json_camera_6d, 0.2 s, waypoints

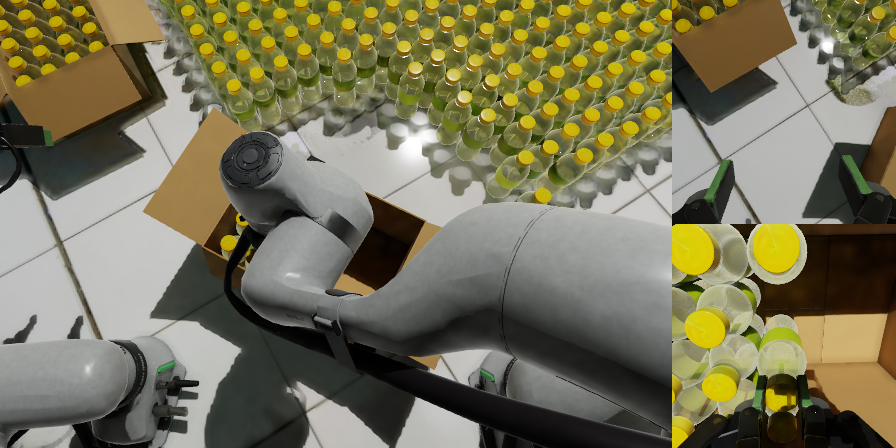R -75 34 768, 4 30 95, 88 44 -17, 30. L -470 -125 630, 6 -17 98, 100 -3 -6, 90. Camera 925, -3 -28 -96
{"right": {"position": [-0.075, 0.034, 0.768], "rotation": [0.466, -0.849, 0.248, 0.884, 0.435, -0.170], "gripper": 0.030}, "left": {"position": [-0.470, -0.125, 0.630], "rotation": [-0.040, -0.985, -0.169, 0.998, -0.030, -0.062], "gripper": 0.090}}

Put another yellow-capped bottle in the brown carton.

{"right": {"position": [-0.077, 0.038, 0.779], "rotation": [0.469, -0.851, 0.238, 0.883, 0.443, -0.156], "gripper": 0.000}, "left": {"position": [-0.470, -0.125, 0.630], "rotation": [-0.040, -0.985, -0.169, 0.998, -0.030, -0.062], "gripper": 0.090}}
